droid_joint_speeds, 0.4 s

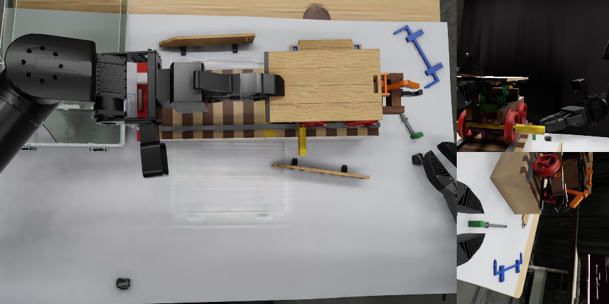R joints -15 -80 91 -77 -74 -67 19, 334 -431 42, 81 52 -26, 54 -84 1, 24. L joints -46 21 -59 -62 -62 -55 29, 421 -119 157, 1 -99 13, -1 -13 -99, 4. Camera 295 -1 699, 7 -10 -99, -1 -100 9

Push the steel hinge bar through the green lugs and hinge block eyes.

[0.00, 0.00, 0.00, 0.00, 0.00, 0.00, 0.00, 0.75, -0.01, -0.01, -0.02, 0.00, -0.10, 0.04, 0.08, 1.00]
